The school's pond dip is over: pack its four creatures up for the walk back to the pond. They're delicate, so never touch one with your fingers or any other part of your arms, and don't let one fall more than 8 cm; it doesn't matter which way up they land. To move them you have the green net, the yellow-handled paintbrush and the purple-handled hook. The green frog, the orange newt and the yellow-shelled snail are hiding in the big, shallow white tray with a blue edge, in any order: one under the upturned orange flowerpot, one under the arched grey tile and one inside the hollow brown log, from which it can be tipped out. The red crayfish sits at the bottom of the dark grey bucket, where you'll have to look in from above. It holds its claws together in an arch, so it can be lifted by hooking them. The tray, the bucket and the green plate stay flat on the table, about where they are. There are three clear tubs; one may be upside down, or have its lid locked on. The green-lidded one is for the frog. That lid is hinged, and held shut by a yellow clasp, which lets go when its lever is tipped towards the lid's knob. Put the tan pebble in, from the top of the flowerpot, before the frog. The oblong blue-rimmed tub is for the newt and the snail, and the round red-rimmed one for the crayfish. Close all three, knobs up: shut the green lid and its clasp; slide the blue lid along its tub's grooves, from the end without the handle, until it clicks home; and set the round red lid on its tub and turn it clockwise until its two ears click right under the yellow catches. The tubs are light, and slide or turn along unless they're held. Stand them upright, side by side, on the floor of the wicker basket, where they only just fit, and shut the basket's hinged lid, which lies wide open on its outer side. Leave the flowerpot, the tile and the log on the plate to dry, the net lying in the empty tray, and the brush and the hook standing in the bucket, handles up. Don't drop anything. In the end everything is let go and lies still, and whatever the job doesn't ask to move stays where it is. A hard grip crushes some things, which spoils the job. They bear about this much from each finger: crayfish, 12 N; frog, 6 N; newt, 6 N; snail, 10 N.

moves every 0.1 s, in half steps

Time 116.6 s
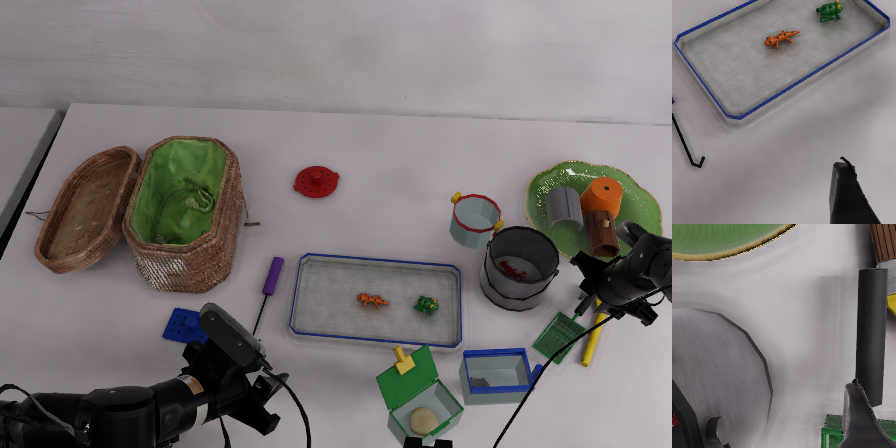C552 R601726389496595531573524436026 L479690341552564556573500432035

R495498492
R498500494
hold
hold
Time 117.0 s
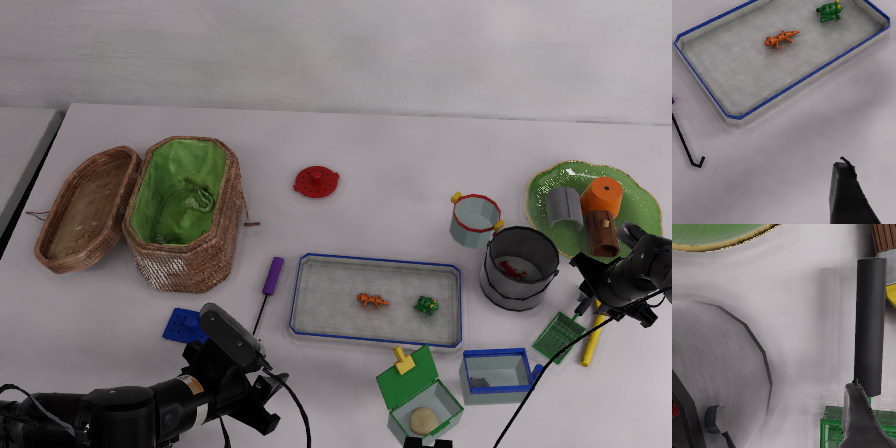C552 R600726388496595531573524436026 L479690341552564556573500432035

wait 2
R498516506
R499530510
R499538514
R501536514
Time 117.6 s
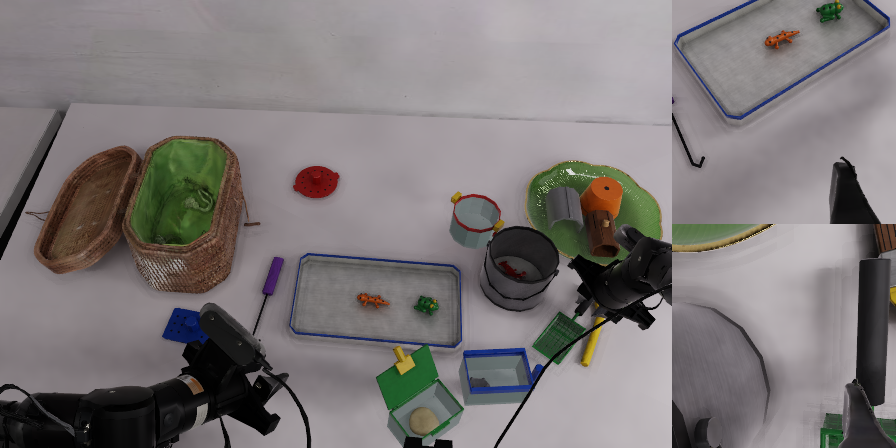C552 R600729389495595531572524436026 L479690341552564556573500432035

R499534512
R499530512
R499530512
R499528512
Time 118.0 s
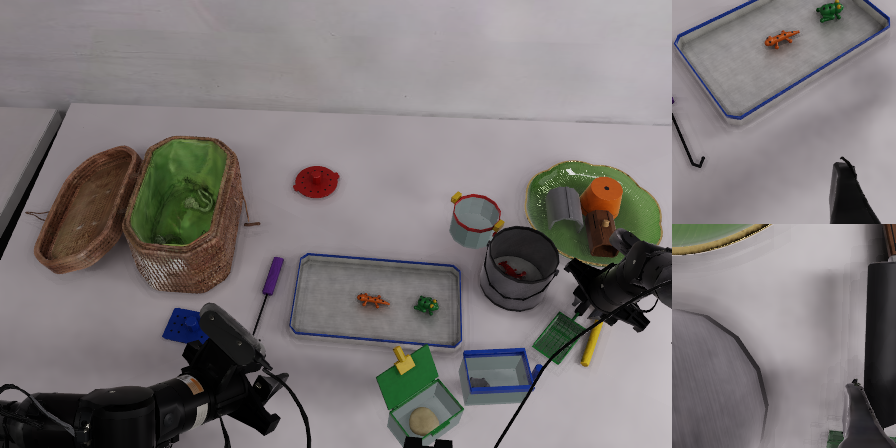C552 R600732390495595531572524436026 L479690341552564556573500432035

R499526512
R501524510
R501522508
R501520508
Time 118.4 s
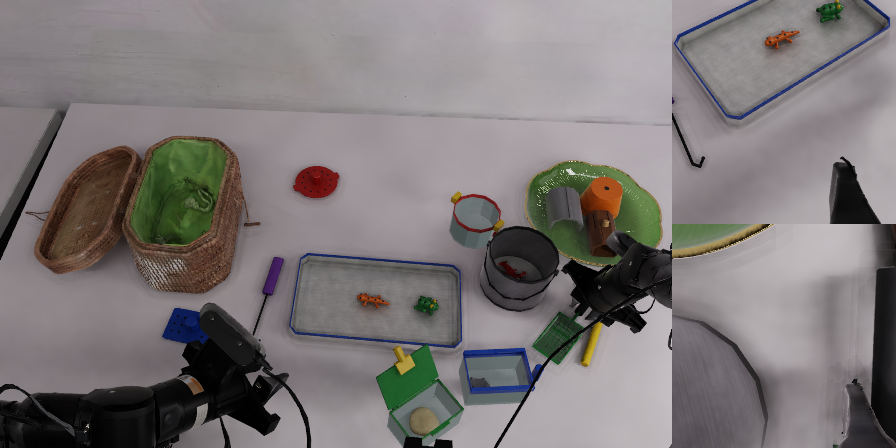C552 R600734391495595531572524436026 L479690341552564556573500432035

R500516506
R500514506
R500512504500500500494
R498512504500500500494
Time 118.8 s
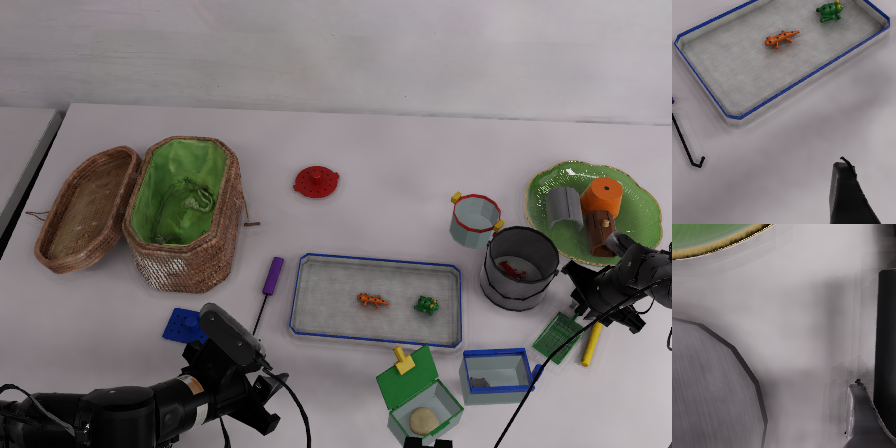C552 R600735391495595531572525436022 L479690341552564556573500432035

R500510504
R500510504
R500508504
R500504502
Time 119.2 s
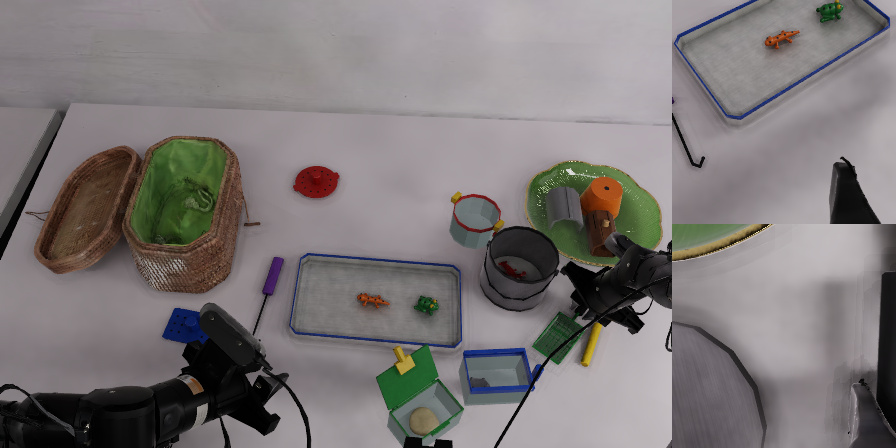C552 R600736391495595531572524436021 L479690341552564556573500432035

R500502502500500500479
R500500500500500500479
R500500500500500500486
R500500500500500500486
R500500500500500500486
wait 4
R500470500 L510500505502506502500
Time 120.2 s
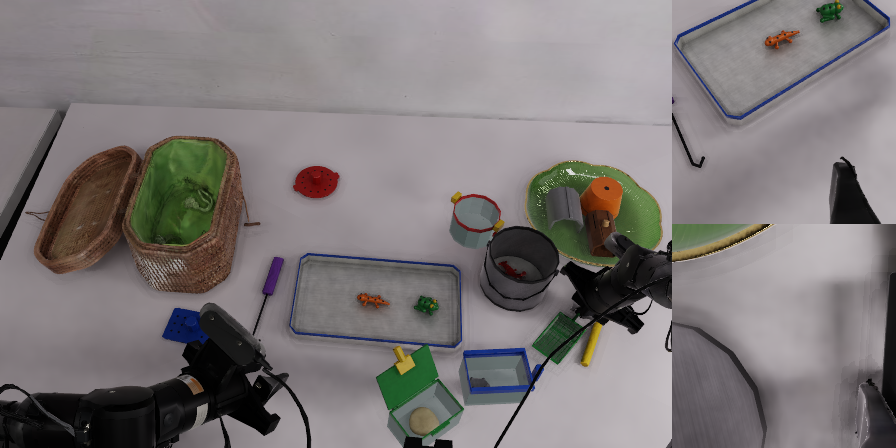C552 R600736391495595531572524436015 L479690341552564556573500432035

R500440500 L519502509502510502500
R500438500 L521500507504512502500
R489428491506490498490 L530500504504518502500
R479424479510478495490 L535500508504520504500
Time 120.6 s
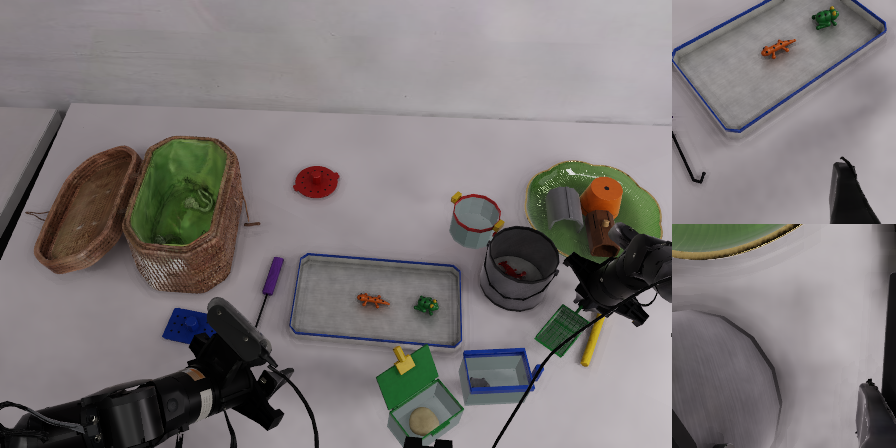C552 R599728391494595531574525437015 L481690343554563555570503428035

R468430468516466493490 L539500513506524506500
R459446461518460493490 L543496513506528504500
R455460455518456493490 L547492517508530503500
R455462459520454495490 L552488520508532503500
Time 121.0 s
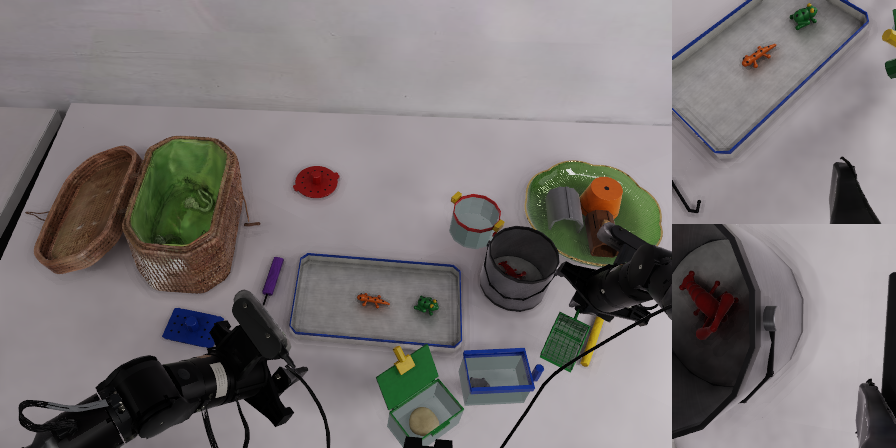C552 R593721384490592537586527457015 L486691345558566549558509419035

R455460463522454494490 L558488526510534503500
R455460463522456494490 L562488528510538503500
R453462463522456492490 L566490533512542505500
R453464463522454492490 L569490535515544507500
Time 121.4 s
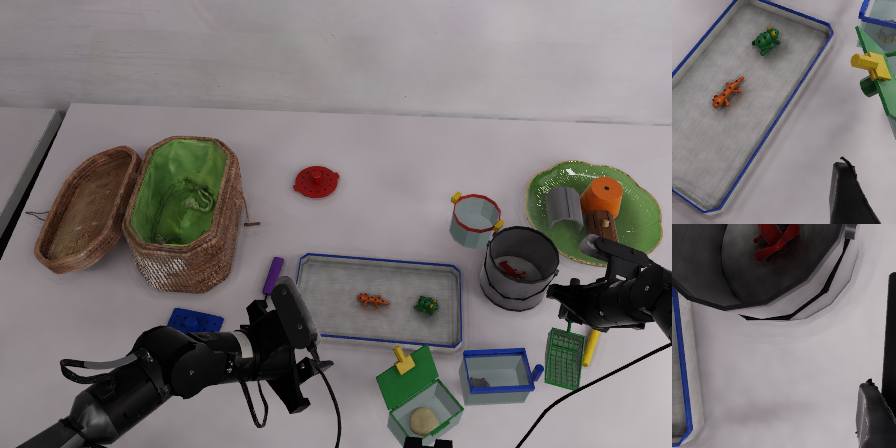C552 R585716377482589542595527483015 L495692348564567538538515409035

R451466465522454494490 L571490537515546507500
R451466465522454494490 L571492537515546509500
R450468467520454495490 L571494535513546509500
R448472468518454495490 L568496533511548509500
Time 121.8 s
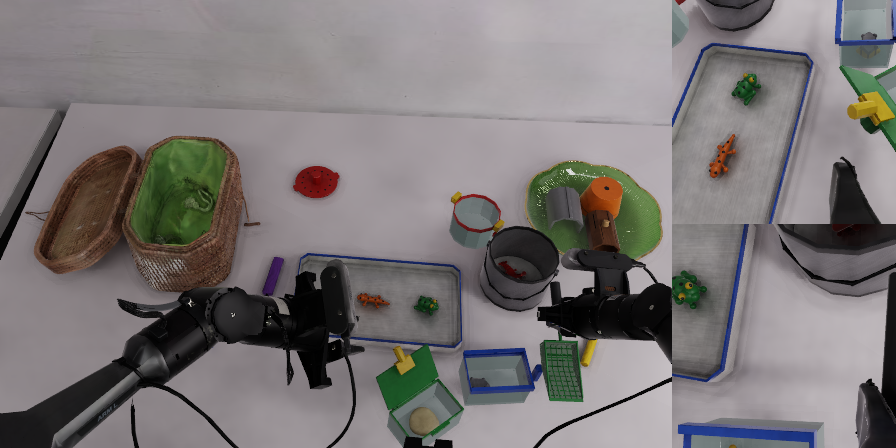C552 R578712372474584547596524511015 L506692354567570525511524404035

R446474470518454495490 L568496533511548509500
R446476470518454497490 L568496531511548509500
R444478474520454497490 L568498529511548511500
R444480476520452497490 L568498527511548511500
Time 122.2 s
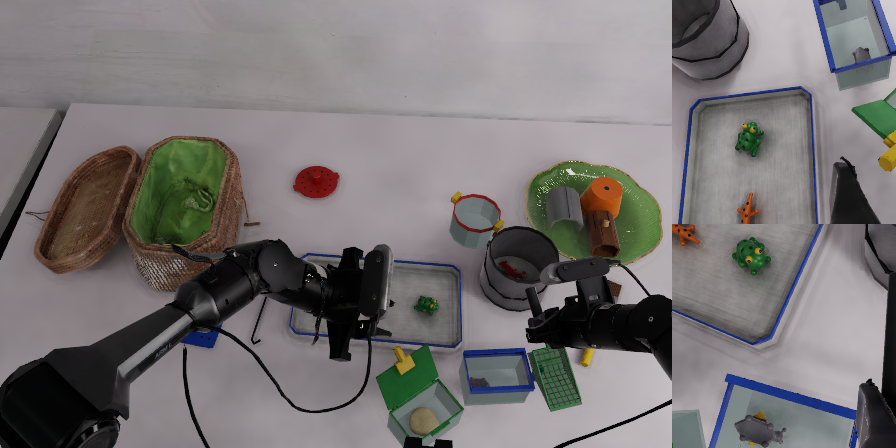C552 R569710368464581547591519537015 L517692360567573512484530406035

R442482478520452497490 L570498527511548511500
R442482480520452497490 L568500525511550513500
R441484482518454497490 L545500515507534510500
R441486484518454497490 L522502502502520504500
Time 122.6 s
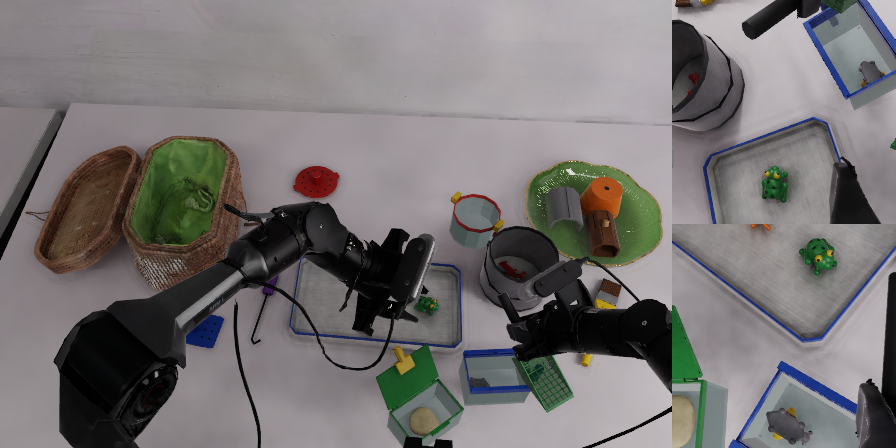C552 R561708365455577544579511561015 L526693365564577501462533414035

R441488488518454497490 L506500496498508502500
R441492490518454497490 L504498496
R441494492518454497490 L504498498
R440492496518452497490 L504498498
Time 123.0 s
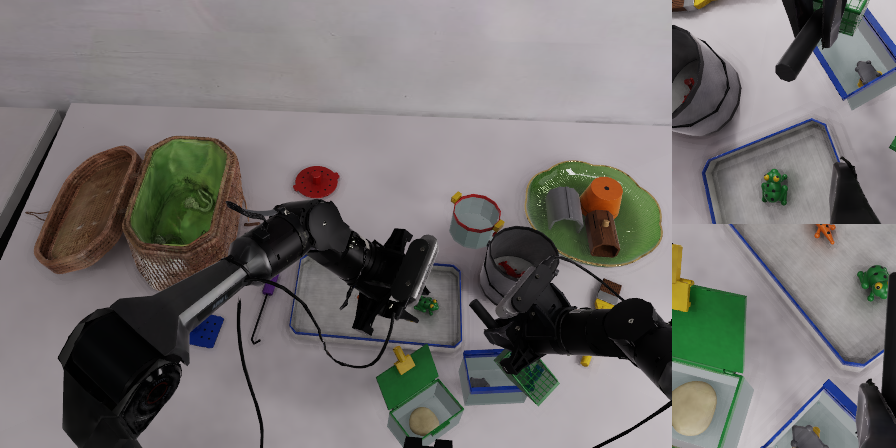C552 R552708364446575540561502579015 L526693365564577500460533415035

R458490499514468497490 L504500498
R462490499512470499490 L504498498
R462490497510472499490
R462490499512472499490
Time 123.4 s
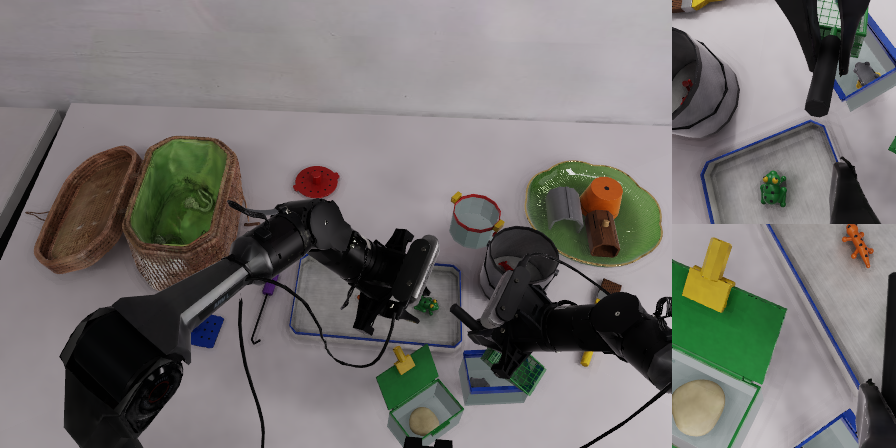C552 R547708363442573535547495588014 L527693365564577500459533415035

R470490498508480501490
R476490498506482502490
R476490498504484502490
R474490498506482502490
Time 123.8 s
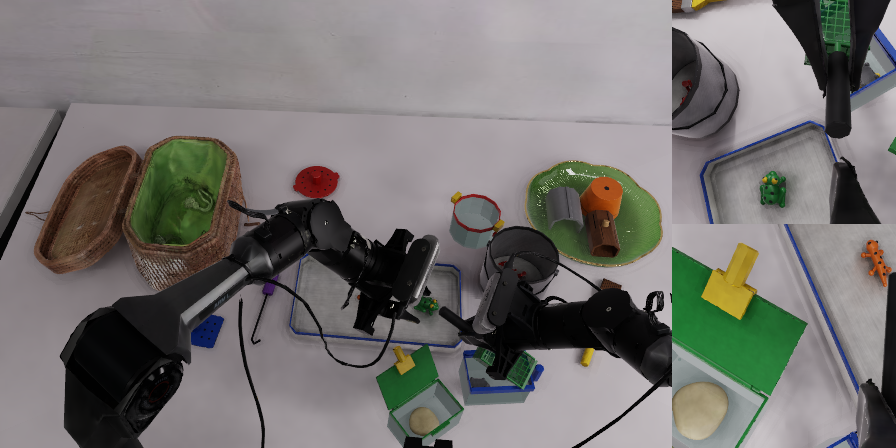C552 R544708363440573533539491592014 L527693365564577500460533415035

R474490498506482502490
R474490496506482502490
R476490496504482502490
R482490497502488502490
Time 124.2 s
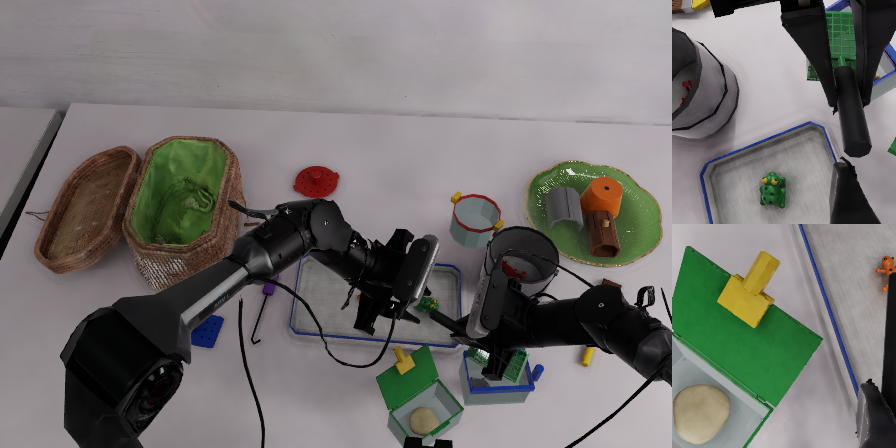C552 R541708363438572530531487594014 L527693365564577499460533415035

R488490497500492502490
R492490497
R492492497
R494492496
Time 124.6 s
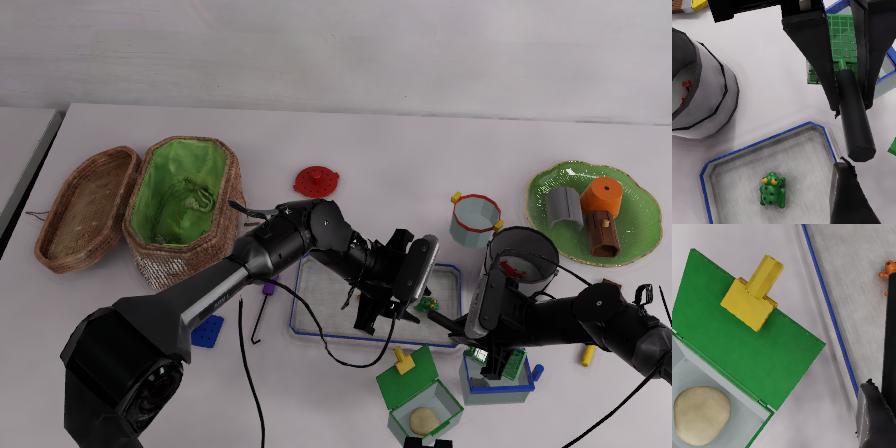C552 R540708363437572529530487595014 L527693365564577499460533415035

R494492496
R496492498
R498496498
hold
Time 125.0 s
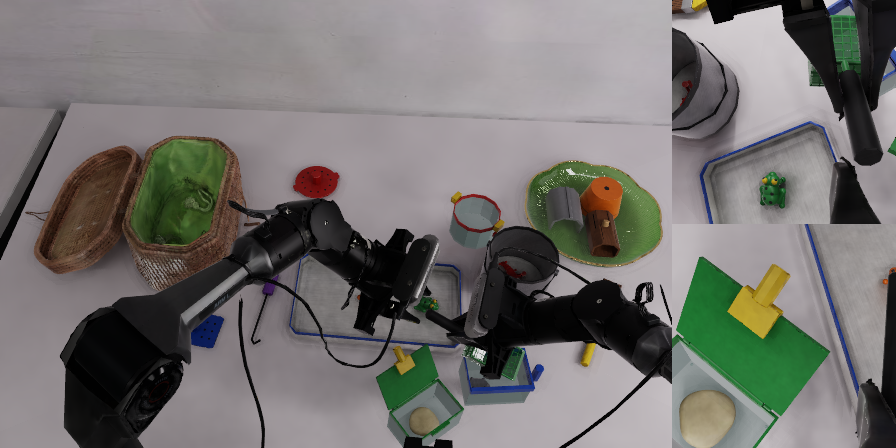C552 R539707363436572528528488595014 L527693365564577499460533415035

hold
hold
L512516501500500498500
L522528500
L528534498502500496500
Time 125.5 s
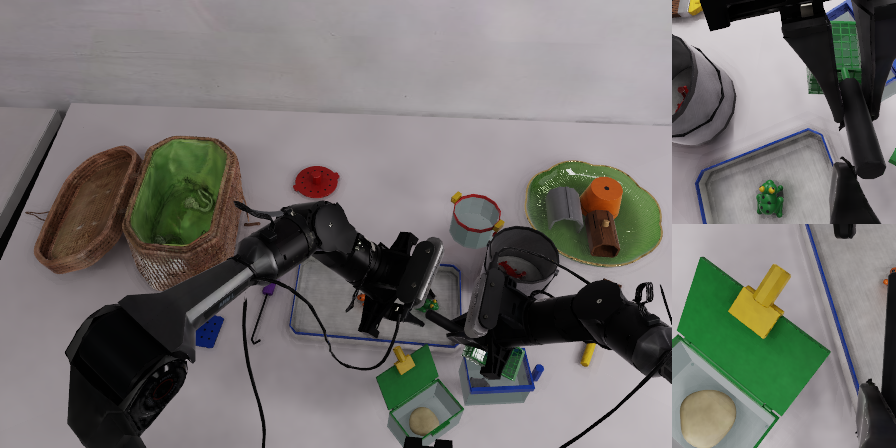C552 R539707363436572528528488595014 L529695364564577498460532414035

L520530501
L516526503
L514524505
L512522503
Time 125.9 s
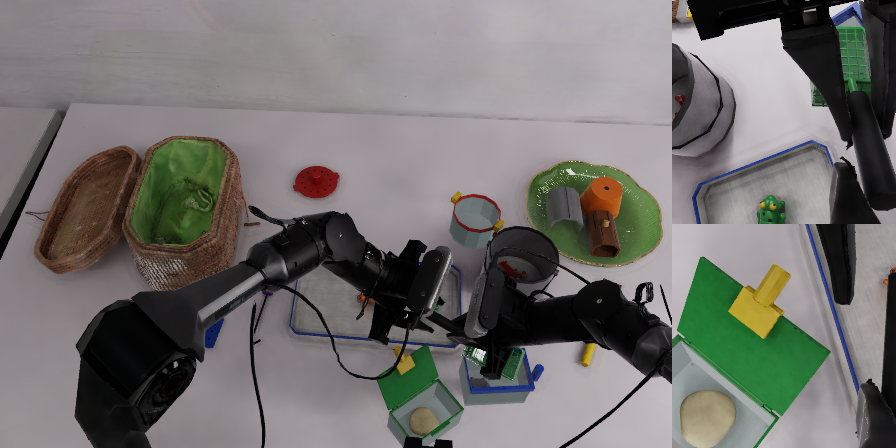C552 R539707363436572528528488595014 L532698364565576499460533414035

L512522503
L510520503
L510520503
L506516502
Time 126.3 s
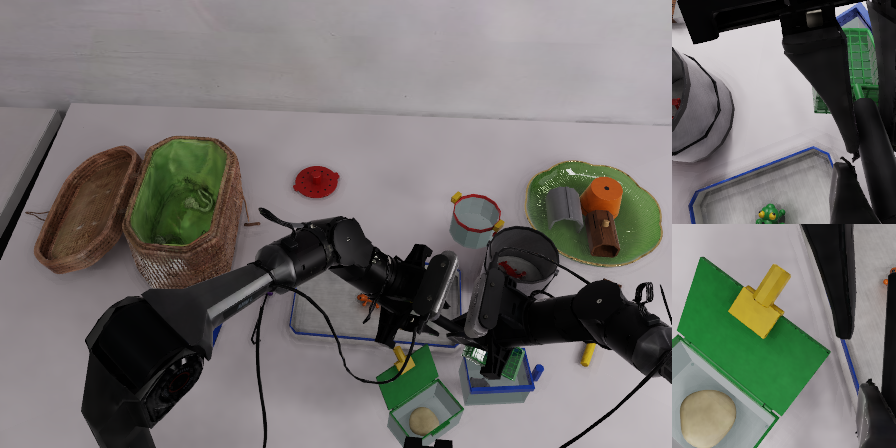C552 R539707363436572528528488595014 L534700364565576499460533414035

L504514502
L502514502
L500512504
L500510502
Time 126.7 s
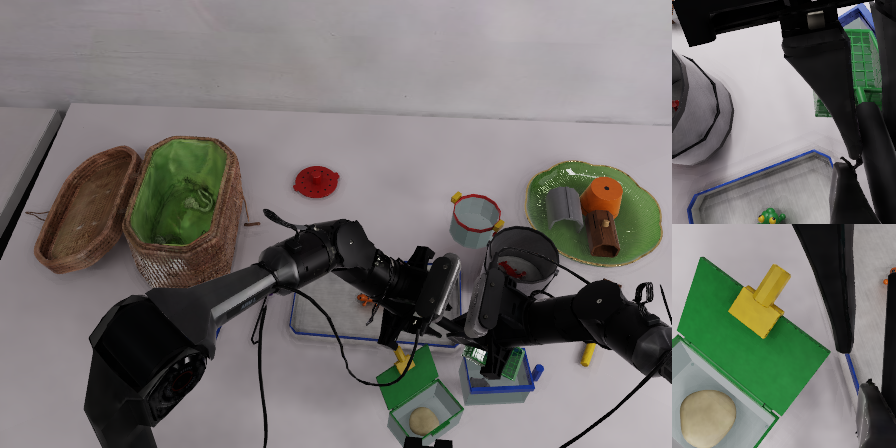C552 R539707363436572528528488595014 L535701364565576499460533414035

L498508502502498502486
L498508502502498500486
L498508504502498500493
L496508504
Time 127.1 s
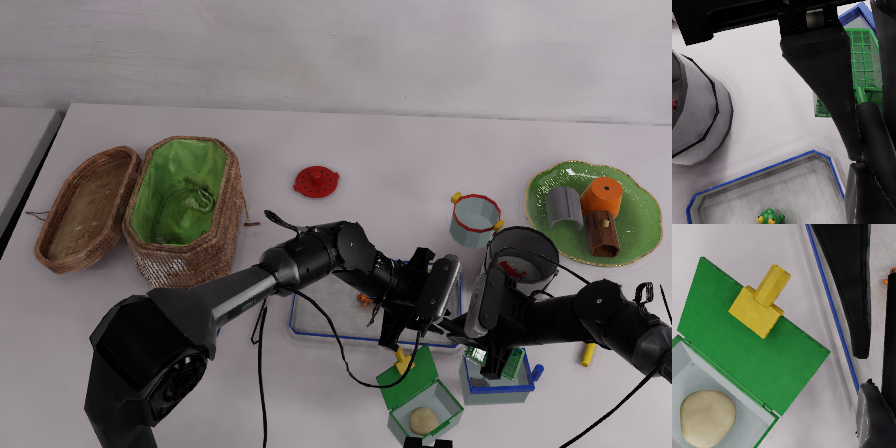C552 R539707363436572528528488595014 L535702364565576499460533414021

L498504502
hold
L498500502500500500480
L498500500500500500480
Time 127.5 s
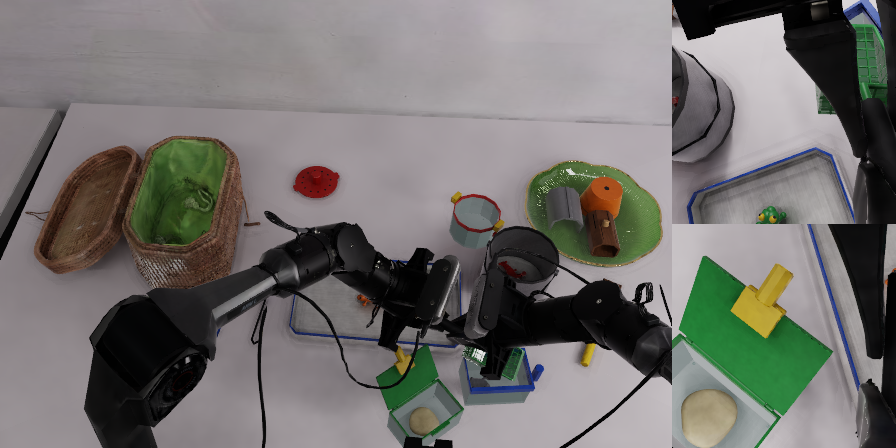C552 R539707362436572528528488595014 L535702364565576500461534414014

L498500500500500500487
L498500500500500500488
L498500500500500500488
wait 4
R500500502500502500515
R500500502500502500515
R500500502500502500512
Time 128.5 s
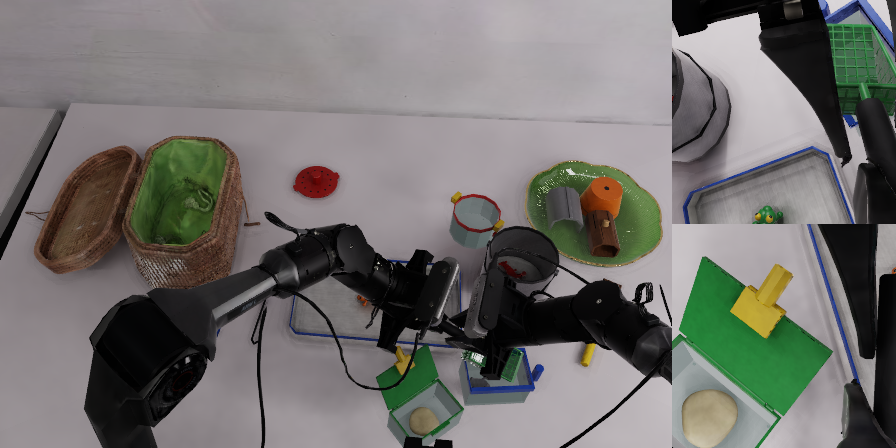C552 R539707362436572528528488595027 L535703364565576499460533414014

L502496502
L502494502
L502494502
L502494502
R521480491498504500500 L502496502
R543462481498508500500 L502496502
R554450474496510500500 L502496502
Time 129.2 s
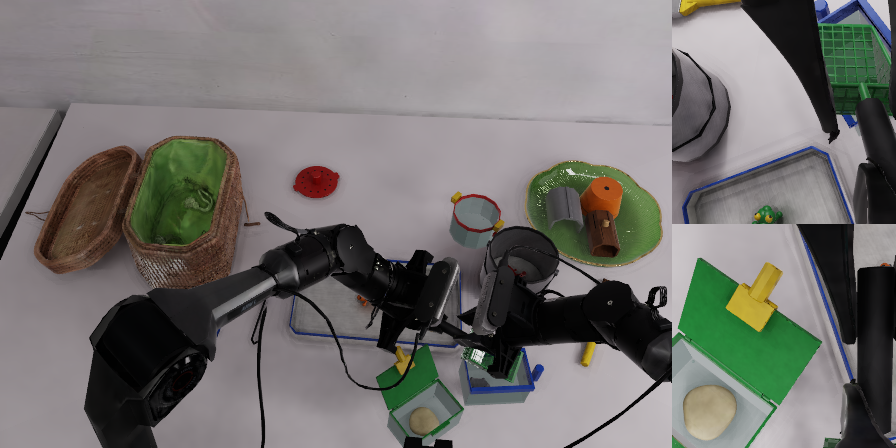C552 R543704362437572530532489594028 L535703364565576499460533414014

R550460468492516501500 L483478519494490504490
R542474467488522501500 L464462535489480509490
R534486472486524501500 L456460537487478511490
R530496472484524501500 L445474542489478513490
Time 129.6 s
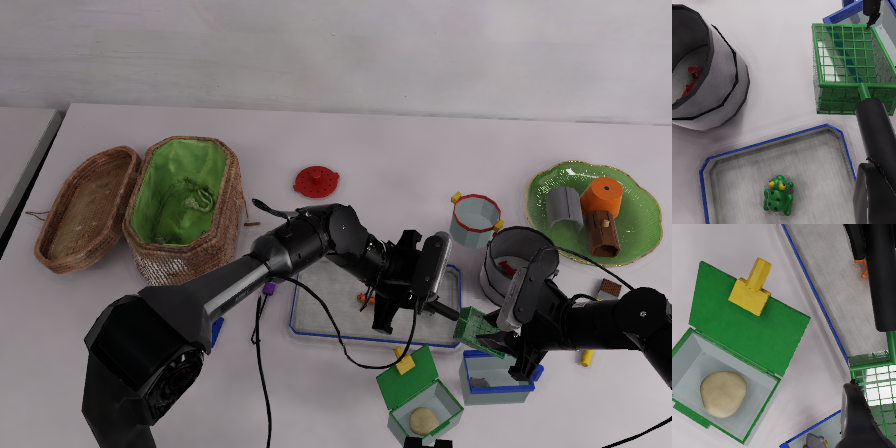C552 R549698358440572534544494590028 L531697370563578502468528409014

R528500472484526501500 L439488548489478511490
R528500472484526501500 L433496553489476511490
R528500472484528501500 L432500559491476511490
R528502472484528501500 L432504559491478511490
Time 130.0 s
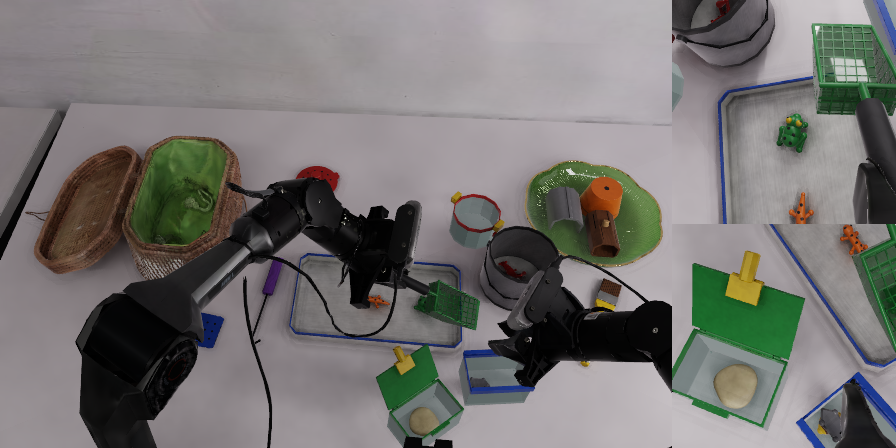C552 R553697355444574538557501582028 L520695379558581507480523405014

R528502472484528501500 L432508559489478509490
R530502472484528501500 L434518559487478511490
R530500474484528501500 L434526557483478513490
R530500474486526501500 L437530552483480513490
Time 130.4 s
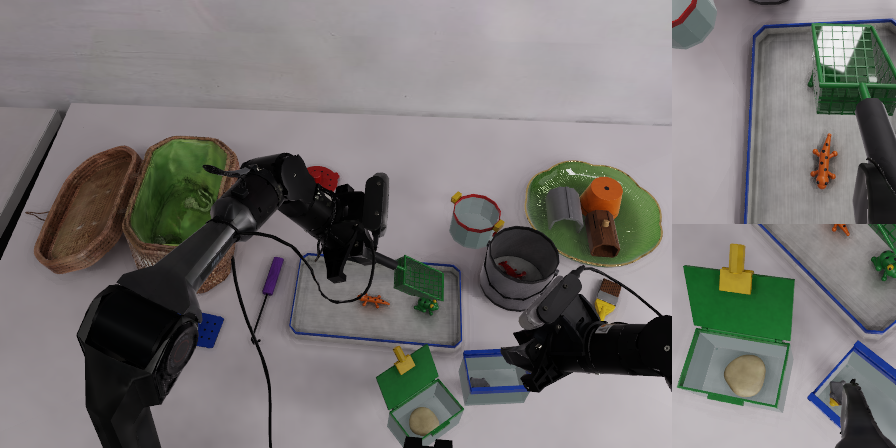C552 R556696351449576540569509572028 L510696389553584510492517402014

R523504480490518499500 L456524533487486511490
R521504481490518499500 L469534520485490511490
R521504481490518499500 L477542514483492511490
R521502481488518501500 L481548511481494511490
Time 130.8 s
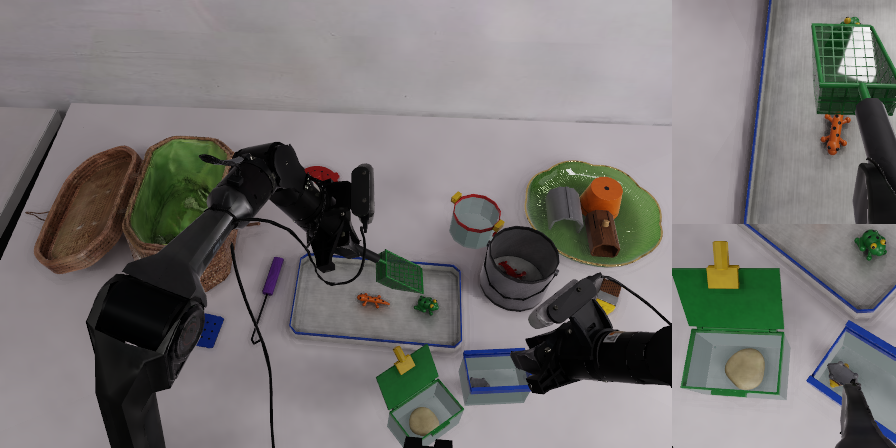C552 R559696349452578541576513563028 L505700394549587507499509400014

R519502483490516499500 L481546509481494511490
R517502485492512499500 L483538509485496511490
R513502489496508498500 L488526503490498507490
R513500489496510498500 L492516501494500504490
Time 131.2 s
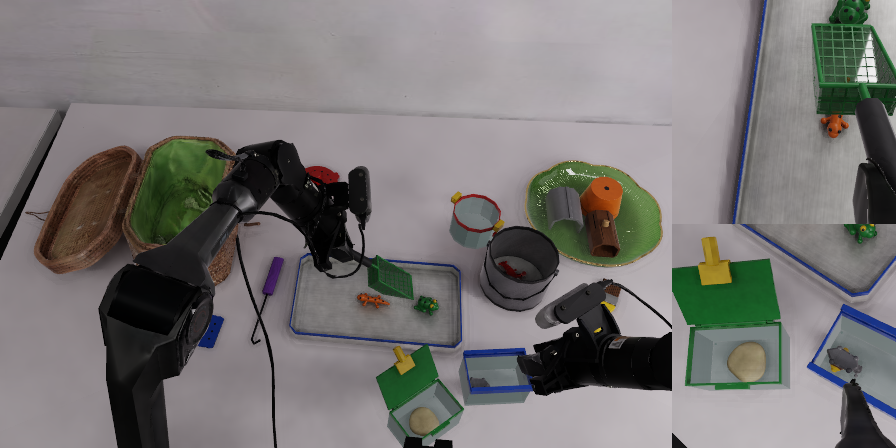C552 R561696347455579541580516557028 L503705396545589503501503400014

R515500487494512498500 L496510498
R519500485492516499500 L496510496
R519498485492514499500 L496510496
R519496485492516499500 L496510496
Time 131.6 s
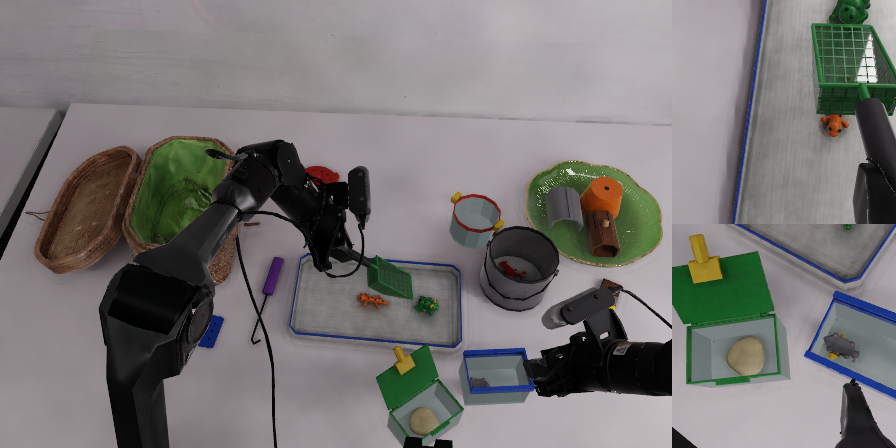C552 R563696345457581541585519550028 L503705396545589503501503400014

R515496489496512498500 L498510496
R512496493498506498500 L498506498
R508498497 L500504498
R506498498
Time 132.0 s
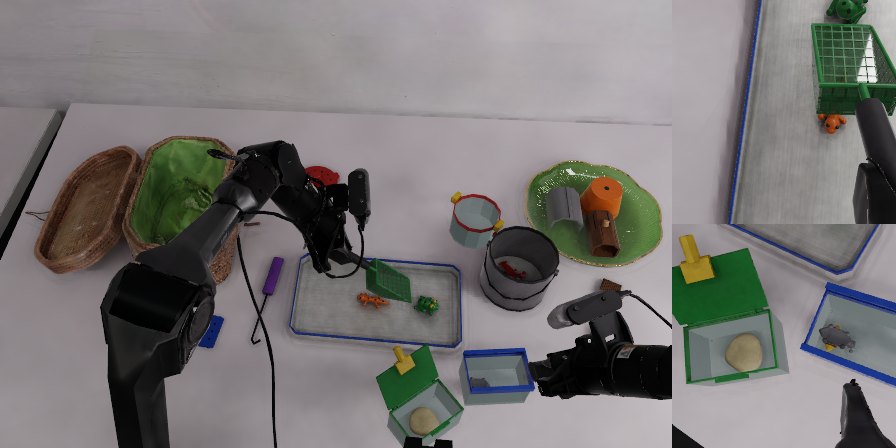C552 R564696345459581541587521545028 L502706395544590502501502400014

R504496500
R504496500
R504498500
hold
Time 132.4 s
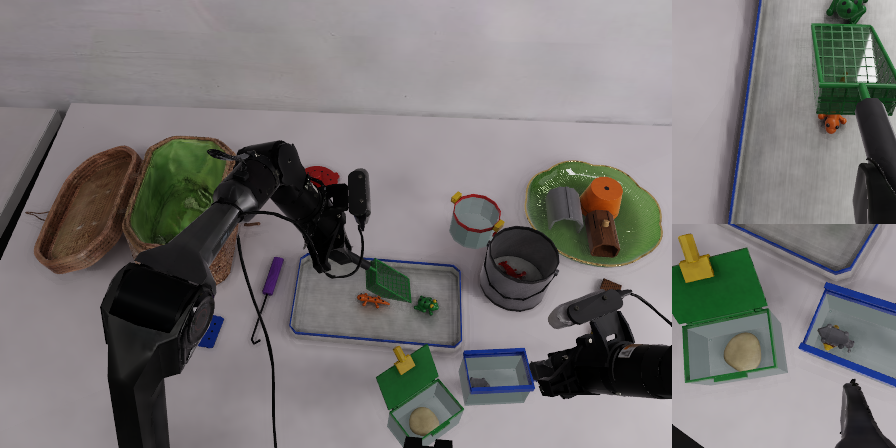C552 R564695345459581541587520546028 L502706395544590502501502400014

hold
hold
L501518510500510500490
L501536518500520502490
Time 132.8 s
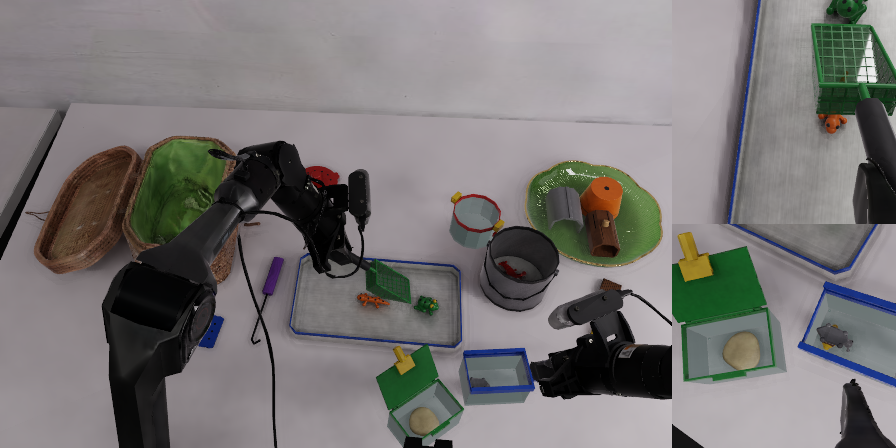C552 R565695344460581541587520546028 L502708396544590500499501400014

L501544518500520500490
L503542514502514496490
L506528506502506494490
L510518503502502496490
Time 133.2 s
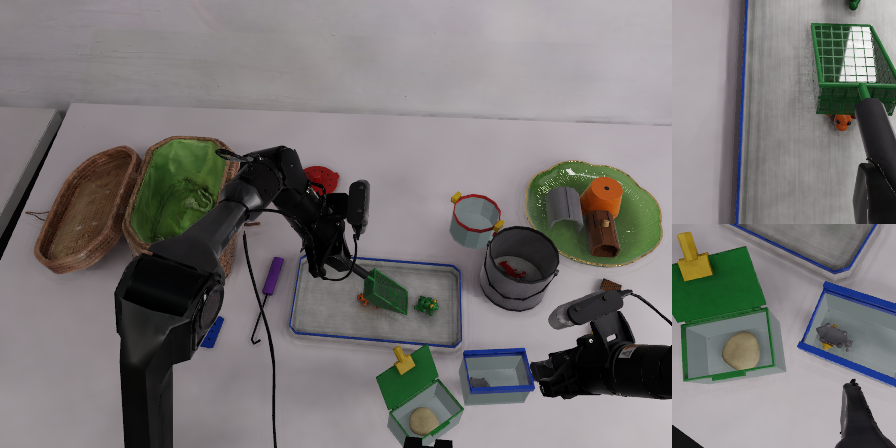C552 R565695344460582541587519546028 L502714397544590496491500400014

L508512503
L506510502
L520510499
L536510494502502498490
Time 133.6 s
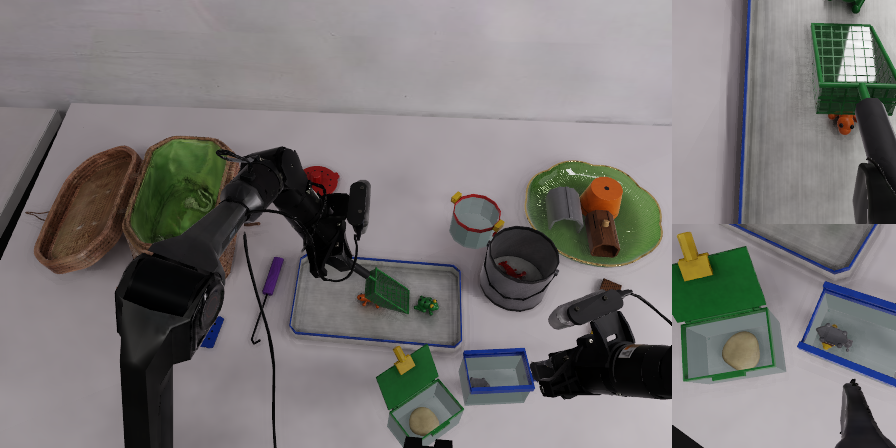C552 R565695344460582541587519546028 L503714397544590497491501400014

L547510491
L553508490
L554506492
L550506495
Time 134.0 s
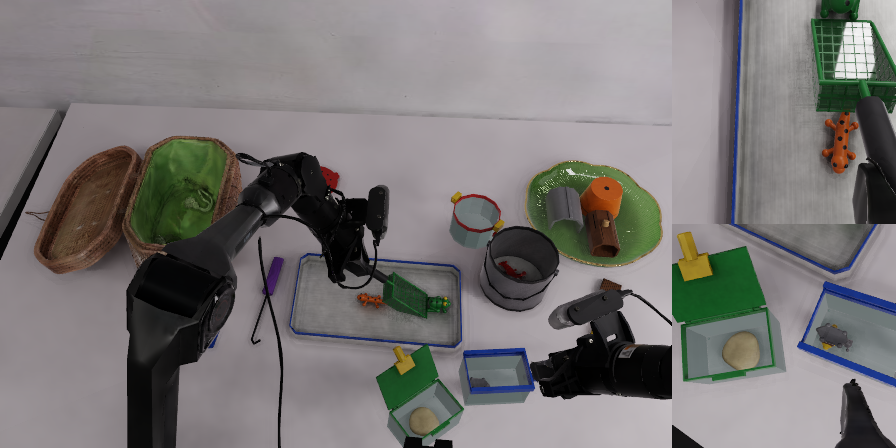C552 R565695344460582541587519546028 L510715395545589496490500400014

L546504497
L544504499
L540502499
L538502499
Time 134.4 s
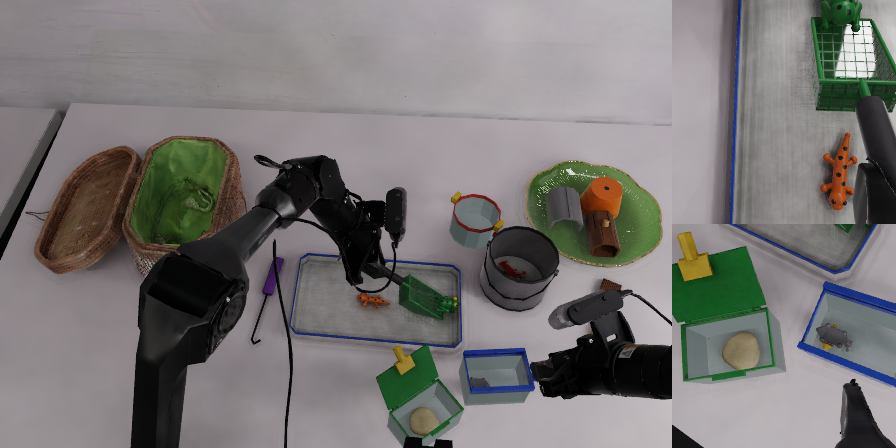C552 R565695344460582541587519546028 L516715395545589496491500400014

L532502500
L522502500
L520502501
L520502503
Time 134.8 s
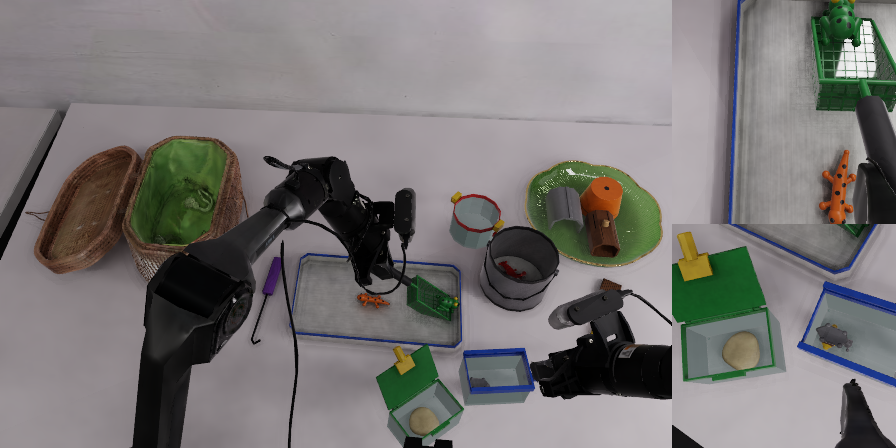C552 R565695344460582541587519546028 L519715394545589496491500400014

L524502502
L526502500
L520502501
L514502501
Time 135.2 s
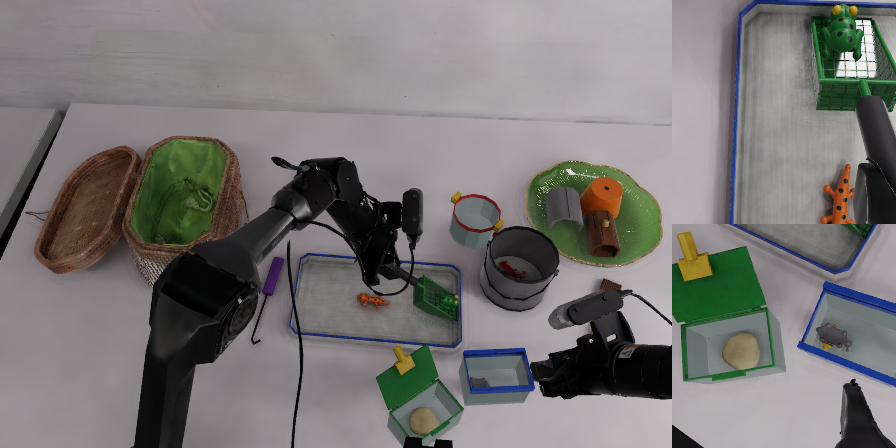C552 R565695344460582541587519546028 L522715394545589496491500400014

L510502501
L508502501
L508502501
L506502502
L506502502
L504502502
L504502502
L504502502
L504502502
L504502502
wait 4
L496506502501498492490
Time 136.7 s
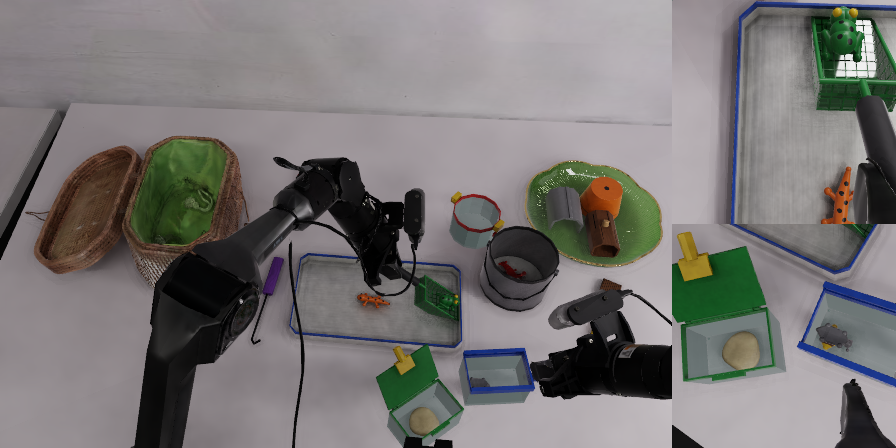C552 R565695344460582541587519546028 L522715394544589496491501400014

L490512503499498486490
L486516503499498482490
L484518501497498480490
L482516501497498480490
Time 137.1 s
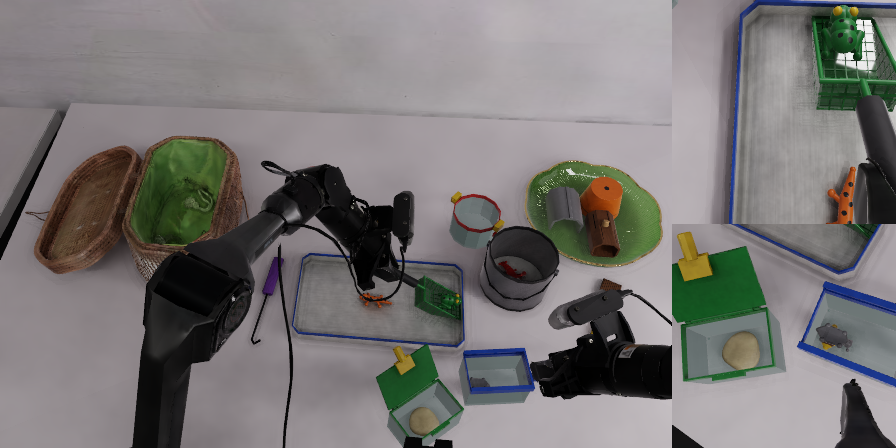C552 R565695344460582541587519546028 L521718395552585496491501400014

L484516499497498480490
L484516499499496480490
L484514499499496480490
L482514497496498478490
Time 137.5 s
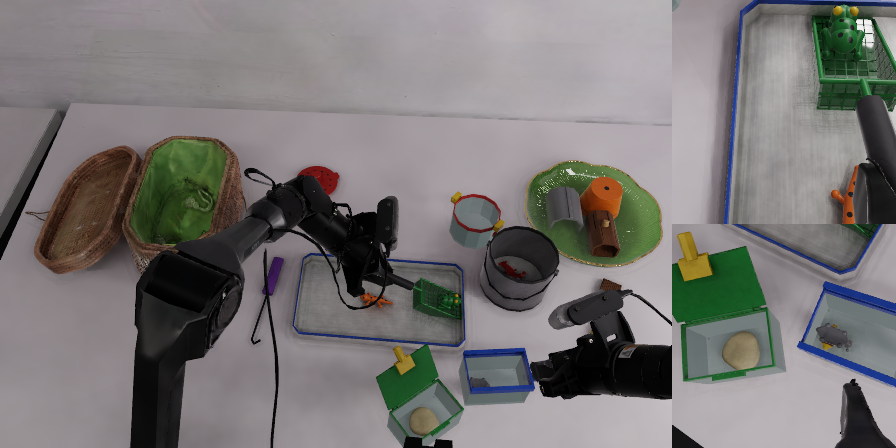C552 R565695344460582541587519546028 L519721395561579496492502400014

L482514497496498478490
L482514497494498478490
L482514497494498478490
L482510495494498478490
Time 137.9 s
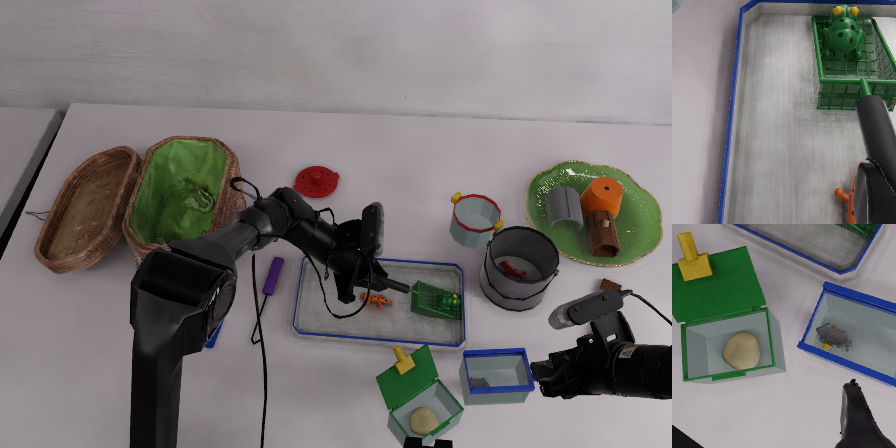C552 R565695344460582541587519546028 L517724395569572496492502400014

L479508493494498476490
L481490489495494480490
L481472485495492482490
L476464468495488488490
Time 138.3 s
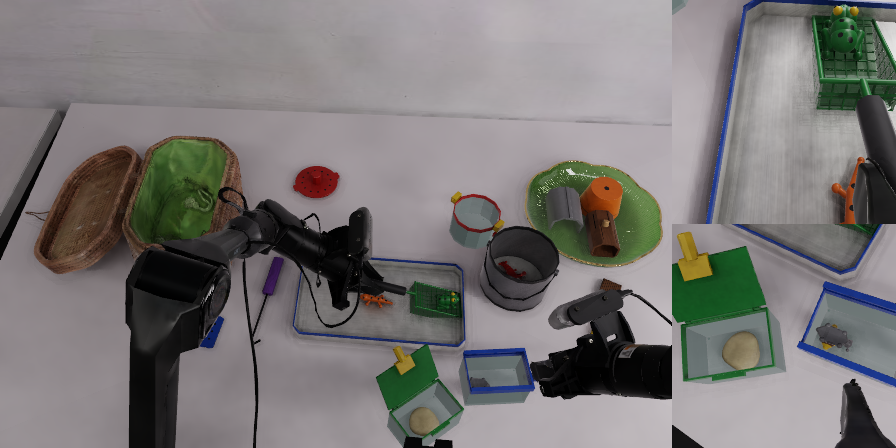C552 R565695344460582541587519546028 L516726394575567498497501400014

L471458452497488492490
L472456444500488494490
L474456450500488494490
L479460457500490494490
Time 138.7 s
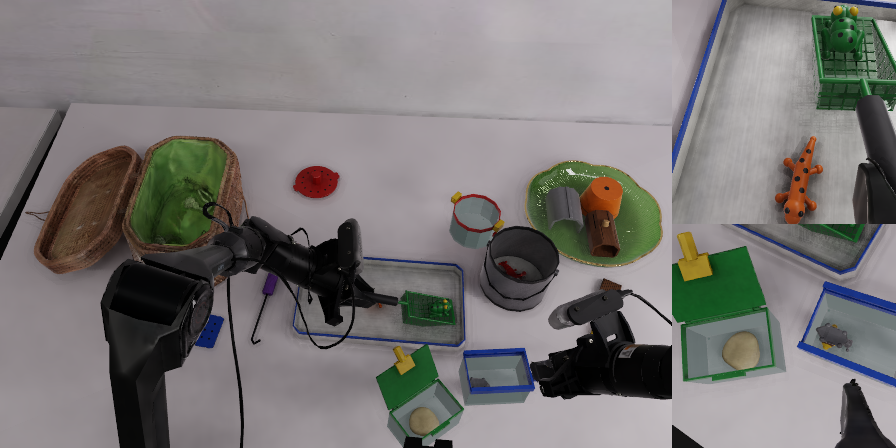C552 R565695344460582541587519546028 L512723387574567504504501400014

L486466471499494492490
L490468473499498492490
L492468472499498492490
L492468470499498492490
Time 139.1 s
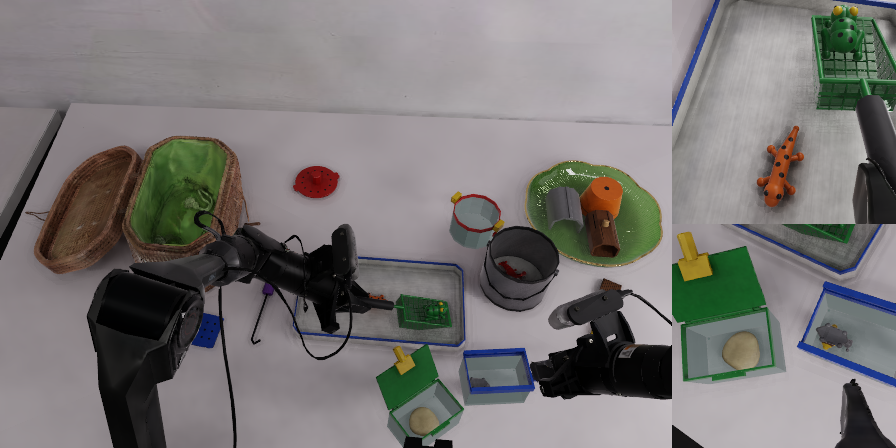C552 R565695344460582541587519546028 L510722383574567507507502400014

L492470472497498492490
L492470472497498492490
L492470472497498492490
L494470474499498492490
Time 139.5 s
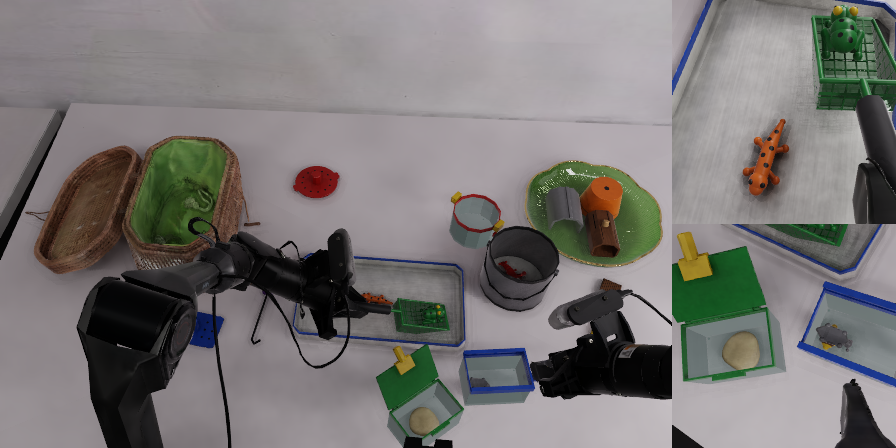C552 R565695344460582541587519546028 L509721381574567508509502400014

L496472478499500492490
L499474484499502492490
L499476488497502492490
L499476488497502492490
L501476488497502492490
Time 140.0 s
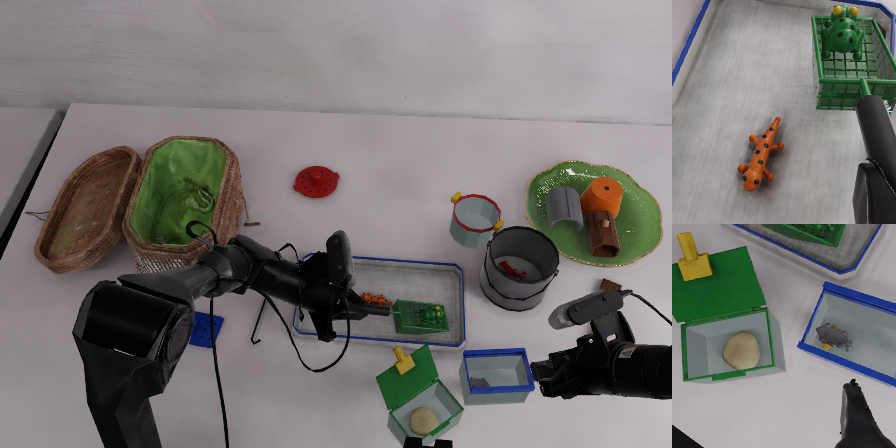C552 R565695344460582541587519546028 L508720380574567509510502401014

L501476488499502492490
L499480488498502494490
L499486490498502494490
L500492494
